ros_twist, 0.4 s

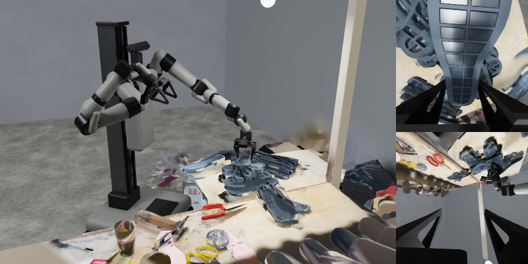R 274 -251 451, 78 3 -62, 0 100 4, 89. L 560 -17 117, 3 -16 -99, -100 -8 -1, 63. Camera 891 -1668 861, -31 89 -34, 94 33 0

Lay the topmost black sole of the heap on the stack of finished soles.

right_twist: {linear: {x: 0.000, y: 0.000, z: 0.000}, angular: {x: 0.00, y: 0.00, z: 0.00}}
right_gripper: {position: 0.090}
left_twist: {linear: {x: -0.047, y: 0.008, z: 0.111}, angular: {x: 0.00, y: -0.01, z: 0.00}}
left_gripper: {position: 0.022}
